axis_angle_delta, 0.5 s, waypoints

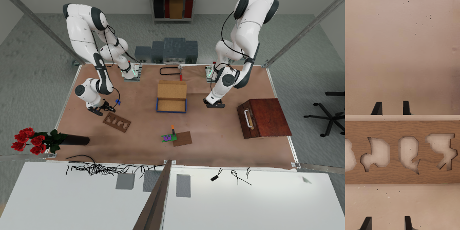R 526 -556 166, 2 1 -100, -40 -91 -1, 39. L 483 336 241, 0 1 -100, -1 -100 -1, 26. Camera 854 35 1063, -31 -2 -95, -2 100 -1

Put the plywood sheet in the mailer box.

right position: 1.3 -0.9 -0.8; rotation: -0.04 0.91 0.41 1.2; gripper: 3.8
left position: 0.0 -0.1 -0.1; rotation: -0.91 0.28 0.29 0.6; gripper: 2.6
